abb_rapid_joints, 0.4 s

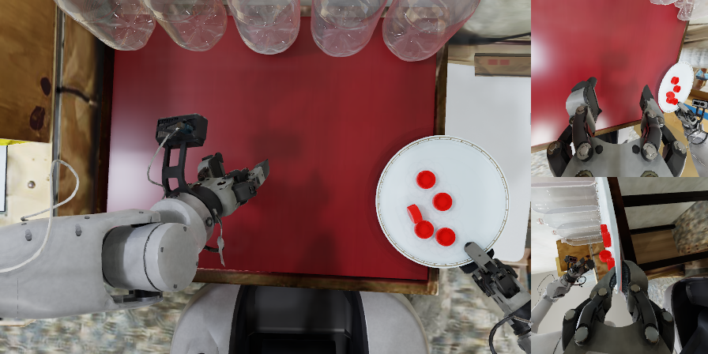R joints -109 -86 122 -69 4 -37 68, 217 -267 20, 77 59 -26, -21 -15 -97, 6. L joints 12 -46 31 -115 -52 30 25, 336 88 123, 44 -37 -82, 8 -89 44, 61. Camera 308 2 1018, 2 6 -100, 1 -100 -6
T_ROB_R: MoveAbsJ [-109.3,-86.3,121.6,-69.3,4.2,-37.3,68.1], vmax, fine, tool0;
T_ROB_R: g_MoveTo 5.9;
T_ROB_L: MoveAbsJ [11.8,-45.7,31.2,-115.1,-51.6,30.4,24.6], vmax, fine, tool0;
T_ROB_L: g_MoveTo 60.7;

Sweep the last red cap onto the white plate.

T_ROB_R: MoveAbsJ [-106.4,-82.7,116.7,-65.9,3.7,-38.5,69.9], vmax, fine, tool0;
T_ROB_R: g_MoveTo 0.0;
T_ROB_L: g_MoveTo 60.4;
